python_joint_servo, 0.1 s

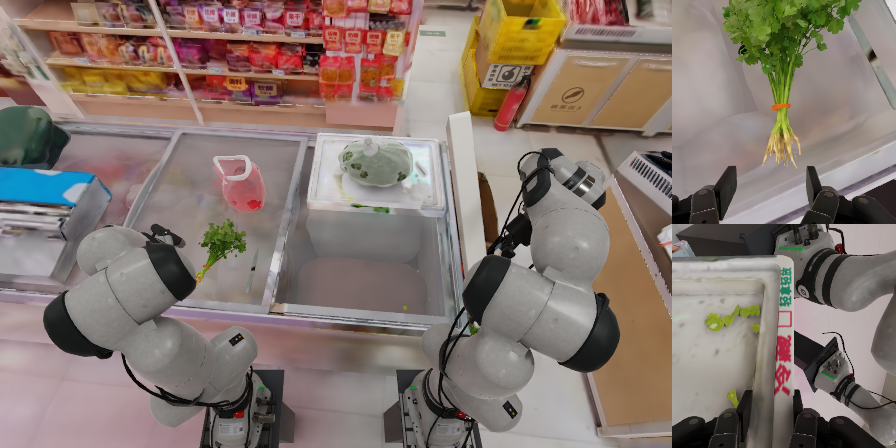R joints -54 -9 17 -124 17 72 83, 285 -410 381, -40 60 -69, -69 31 66, 37. L joints 43 -1 -7 -149 -30 151 91, 385 550 169, 23 -13 -97, -50 -87 0, 61. Camera -151 -2 1255, 55 1 -83, 0 -100 -1
right.servo_j([-0.939, -0.158, 0.301, -2.169, 0.296, 1.251, 1.451])
right.gripper.move(0.037)
left.servo_j([0.759, -0.021, -0.129, -2.607, -0.519, 2.641, 1.597])
left.gripper.move(0.061)

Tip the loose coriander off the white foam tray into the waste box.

right.servo_j([-0.913, -0.230, 0.330, -2.210, 0.299, 1.267, 1.482])
right.gripper.move(0.000)
left.gripper.move(0.062)
